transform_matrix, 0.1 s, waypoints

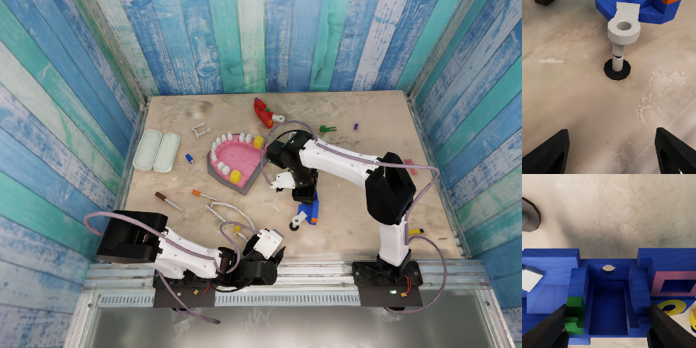R 228 -79 88, -5 -27 -96, 98 -18 0, 50. L 86 33 44, 64 -54 -55, -64 -77 1, 61. Camera -176 59 924, 50 1 -86, -1 -100 -2
right matrix: 0.174 0.983 -0.051 0.228 0.947 -0.181 -0.265 -0.079 -0.270 -0.002 -0.963 0.088; gripper: 0.050
left matrix: 0.423 -0.642 0.639 0.086 -0.344 -0.767 -0.542 0.033 0.838 0.009 -0.545 0.044; gripper: 0.061

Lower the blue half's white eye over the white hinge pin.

right matrix: 0.172 0.983 -0.059 0.226 0.944 -0.181 -0.274 -0.082 -0.280 -0.008 -0.960 0.091; gripper: 0.009
left matrix: 0.423 -0.644 0.637 0.087 -0.349 -0.765 -0.541 0.034 0.836 0.007 -0.548 0.044; gripper: 0.060
